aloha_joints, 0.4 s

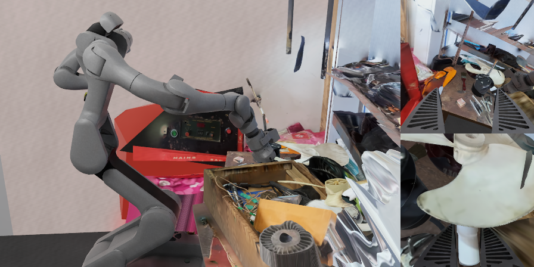R joints -5 -17 -81 -63 71 -53 -17, 693 -23 32, 49 13 -86, 59 -78 22, 56. L joints 141 -17 -8 -167 -17 30 -12, 357 246 241, 93 -3 -36, 10 -94 32, 119. Camera 548 -1765 858, -10 93 -34, 99 11 0
[2.460, -0.294, -0.145, -2.911, -0.290, 0.530, -0.210, 0.99, -0.083, -0.300, -1.411, -1.098, 1.239, -0.933, -0.299, 0.46]

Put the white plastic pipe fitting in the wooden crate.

[2.460, -0.294, -0.145, -2.911, -0.290, 0.530, -0.210, 0.99, -0.082, -0.287, -1.415, -1.077, 1.233, -0.927, -0.289, 0.43]
